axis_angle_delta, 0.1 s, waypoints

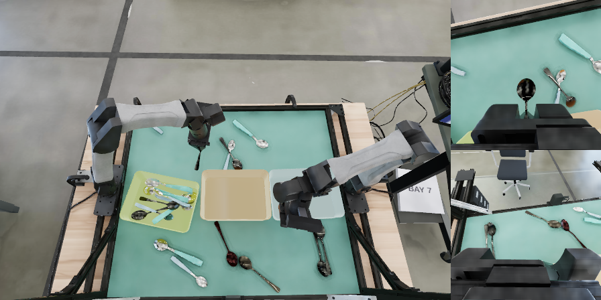R -150 -189 106, -65 14 -75, 18 98 3, 50. L 141 117 87, 21 -4 -98, -19 -98 0, 3. Camera -297 19 1019, 42 0 -91, -1 -100 -1

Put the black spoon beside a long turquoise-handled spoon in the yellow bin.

right position: -1.6 -5.2 -0.9; rotation: 0.24 0.19 0.95 11.5; gripper: 5.0
left position: 0.0 0.0 0.0; rotation: -0.61 -0.74 0.27 0.3; gripper: 0.0
